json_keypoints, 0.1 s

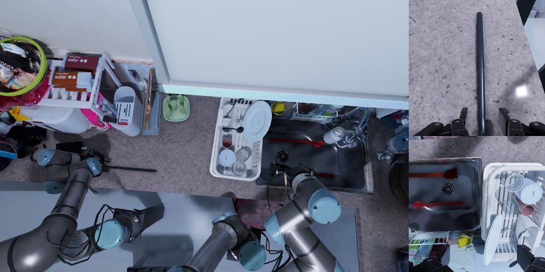R 377 -357 614, 46 3 -89, -2 100 2, 88. L 284 468 244, 2 -50 -87, -100 -6 1, 45. Camera 231 -67 1472, 23 3 -97, 14 -99 0
{"right": {"points": [320.9, -360.1, 720.7, 377.6, -410.6, 613.3, 375.4, -303.1, 615.5]}, "left": {"points": [281.4, 528.1, 348.4, 252.1, 466.6, 244.5, 316.6, 470.4, 244.2]}}

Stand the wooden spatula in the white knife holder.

{"right": {"points": [320.9, -360.2, 720.7, 377.6, -408.7, 613.3, 375.5, -305.0, 615.5]}, "left": {"points": [281.6, 528.4, 348.7, 252.8, 466.8, 244.8, 316.4, 470.6, 244.4]}}
